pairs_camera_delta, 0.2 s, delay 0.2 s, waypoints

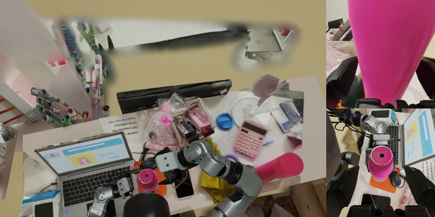R -17 201 817, -72 47 51, -31 -87 37, 70. L -56 274 954, 95 -24 21, 30 87 -38, 81. Camera 1123, -1 -39 -92

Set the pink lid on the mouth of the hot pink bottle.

R: position x=+0 y=+0 z=+0 rotation rx=+0.3 ry=+0.0 rz=+0.4 grip=+1 | L: position x=-30 y=+2 z=-22 rotation rx=+0.2 ry=+0.2 rz=-0.1 grip=+1
